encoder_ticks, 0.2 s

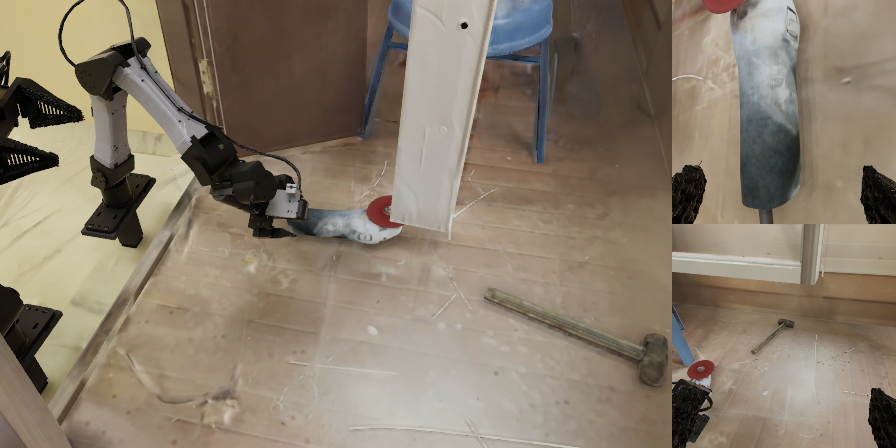R joints 4 51 90 -48 -9 0, 245 -163 518, 96 23 -16, 22 -97 -3, 94. L joints -18 106 65 -20 -39 2, 430 184 108, 55 47 -69, 2 -83 -56, 83. Camera 726 -698 956, -16 71 -69, 97 22 0
2093,2631,3072,1505,1945,2046,94,1846,3255,2788,1822,1606,2068,83

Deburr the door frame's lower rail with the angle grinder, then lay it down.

2080,2625,3073,1533,1932,2041,94,1851,3269,2778,1908,1558,2080,82
